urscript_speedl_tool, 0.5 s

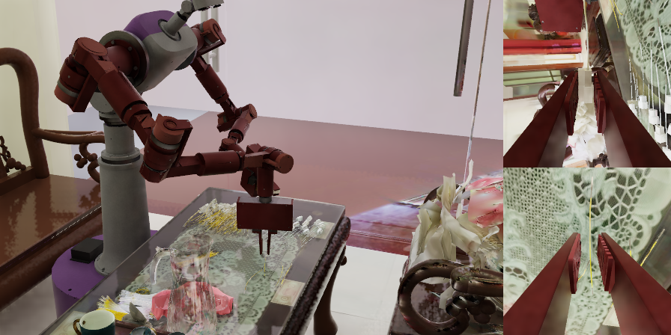R 39 824 1548, 0 100 0, 99 0 -11, 14. L 74 713 1740, 53 27 -81, -15 96 23, 12. Camera 866, 0 34 94, 100 0 0

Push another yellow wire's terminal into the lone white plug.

speedl(in_tool([0.023, 0.005, 0.056, -0.01, 0.00, -0.06]), a=5) # right
rq_move(219) # right
speedl(in_tool([0.000, 0.000, 0.000, 0.00, 0.00, 0.00]), a=5) # left
rq_move(255) # left
